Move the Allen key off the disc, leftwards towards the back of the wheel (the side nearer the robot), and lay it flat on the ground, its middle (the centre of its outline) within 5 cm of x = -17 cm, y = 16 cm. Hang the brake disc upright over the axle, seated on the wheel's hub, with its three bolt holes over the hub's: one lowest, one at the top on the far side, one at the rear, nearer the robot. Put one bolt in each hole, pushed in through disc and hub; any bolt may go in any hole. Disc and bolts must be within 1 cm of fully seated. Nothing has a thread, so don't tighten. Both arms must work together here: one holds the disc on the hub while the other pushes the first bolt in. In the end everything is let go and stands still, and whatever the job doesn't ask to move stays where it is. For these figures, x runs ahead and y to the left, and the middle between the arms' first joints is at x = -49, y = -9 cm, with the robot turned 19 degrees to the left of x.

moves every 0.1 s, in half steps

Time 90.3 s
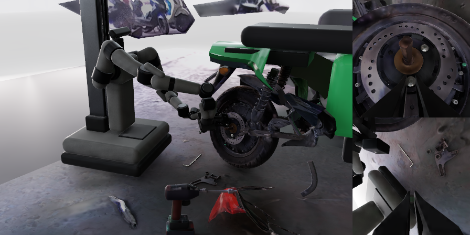C520 R535666652493579560521560423007e467591642 L573676702590541490462589523015e484644775

hold
hold
hold
hold
L500500500500500500514
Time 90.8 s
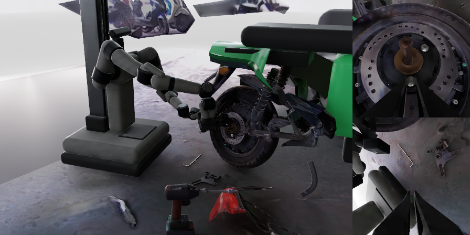C520 R535665652493579560521560423007e467590643 L573676702590541490462589523017e484644775

L500500500500500500506
hold
hold
hold
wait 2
L488498490
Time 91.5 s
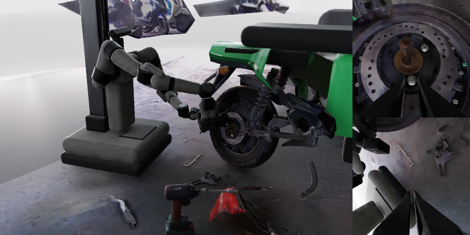C520 R535665652493579560521560423007e467590643 L573676702590541490462589523021e484644775

L480496482
L475494479
L483494485
L494494492498500499495
L499492496498500499495
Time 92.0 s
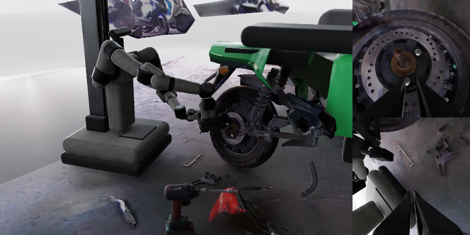C520 R535665652493579560521560423007e467590643 L568678699590543490460589524018e483644774

L499492496498500499492
L499492496498500499493
L499492496498500499494
L499492496498500499495
L501494498500500500495
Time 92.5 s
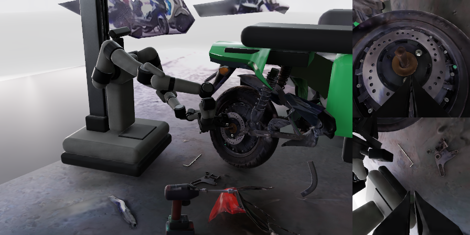C520 R535665652493579560521560423007e467590643 L568678699590543490460589524001e483644774

hold
hold
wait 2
L505502505
L510504509
L510506509
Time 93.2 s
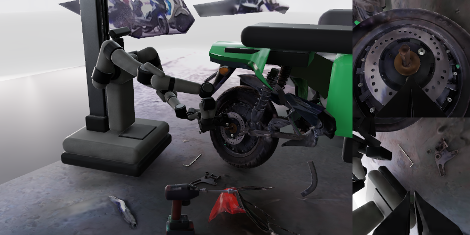C520 R535665652493579560521560423007e467590643 L569676700590542490461589523000e484644774

L507506506
L505508504
L509508507
L509506507
L506508508
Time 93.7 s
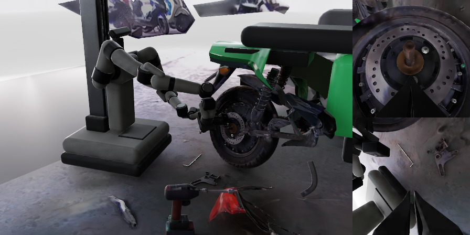C520 R535665652493579560521560423007e467590643 L571675700590541490462589523000e484644774

L506510508
L506510508
L503510505
L501512504
L501510504
L501510504
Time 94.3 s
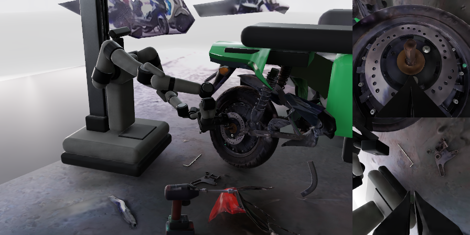C520 R535665652493579560521560423007e467590643 L572675701590541489462590523000e484644774

L501510504
L501508502
L499506502
L499504502
hold
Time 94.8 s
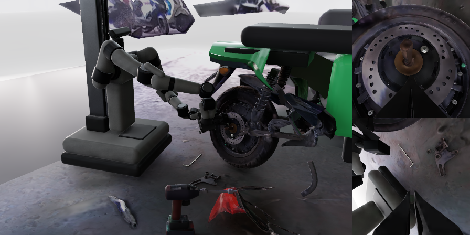C520 R535665652493579560521560423007e467590643 L572676701590542489462589523000e484644774

hold
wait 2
L480496484
L457490467
L441486450501504498540
L443478445500506494540
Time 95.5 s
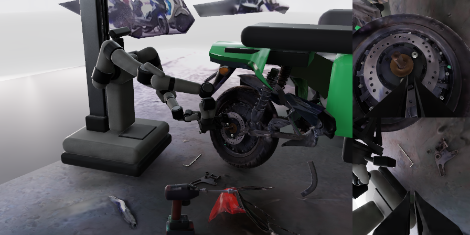C520 R535665652493579560521560423007e467590643 L563679696590543489461588526021e483644773

L457472453498506493529
L463476454501512488509
L461482454505518481500
L459488451508524477500
L465488455509528474500
